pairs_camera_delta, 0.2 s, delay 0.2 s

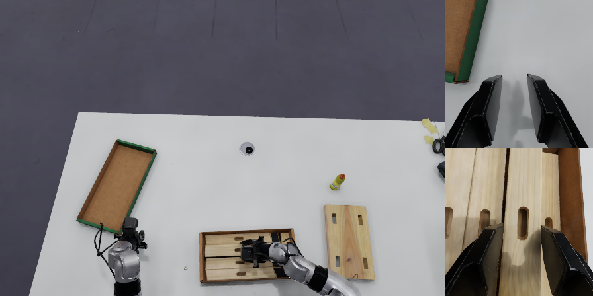R 63 322 1057, -64 17 75, -3 -98 20, 34. L -268 268 1066, 4 -11 99, 100 5 -4, 24. Camera 1137, -2 -45 -89

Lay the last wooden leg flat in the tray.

R: position x=-1 y=+5 z=+5 rotation rx=-12.9 ry=+0.2 rz=-0.2 grip=-34 | L: position x=+0 y=+0 z=+0 grip=-1
